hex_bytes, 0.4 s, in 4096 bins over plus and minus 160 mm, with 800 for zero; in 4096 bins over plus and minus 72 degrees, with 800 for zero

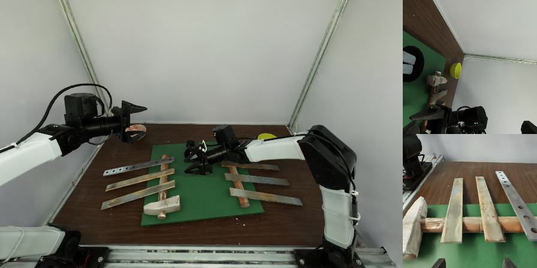R -47 522 444, -92 37 -12, -12 2 99, 46. L -207 359 510, 70 29 65, 20 -96 21, 88. Camera 665, 1 63 77, 100 -1 0

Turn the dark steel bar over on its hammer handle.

8067F88228107FE7FC7B581F80D7E17FE8177FE000
